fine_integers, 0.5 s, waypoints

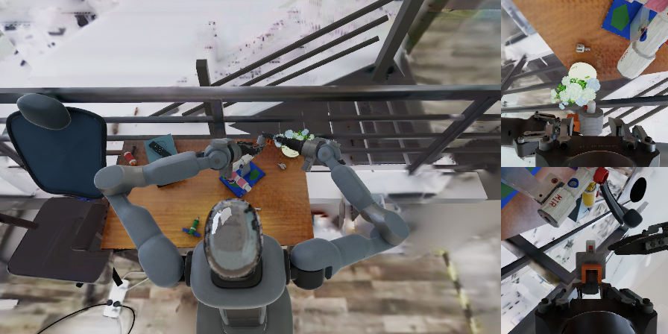R 586 -116 303, 51 83 -21, -39 44 81, 24. L 530 -79 305, 57 -51 -65, 49 84 -23, 52. Camera -157 -35 1370, 48 -1 -88, -2 -100 0
58587,-11586,30297,-486,20184,13721,2389,52967,-7936,30520,4865,22811,-5371,5248

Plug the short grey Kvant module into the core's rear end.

62471,-12204,20340,5430,18230,16394,0,60576,691,25493,-65,22339,-8214,5379
